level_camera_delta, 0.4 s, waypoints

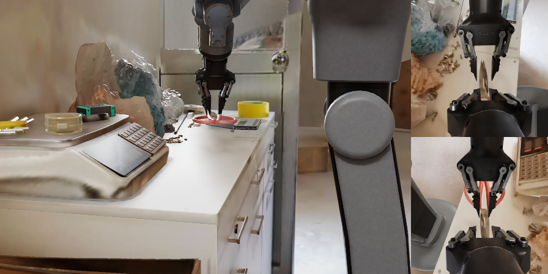R 22 182 1294, 2 86 -50, -100 0 -4, 32. L 22 180 1261, -1 86 50, 100 0 1, 19. Camera 276, 0 19 98, 100 0 0

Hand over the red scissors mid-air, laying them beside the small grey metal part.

R499501500500500500468 L500500501500500500517
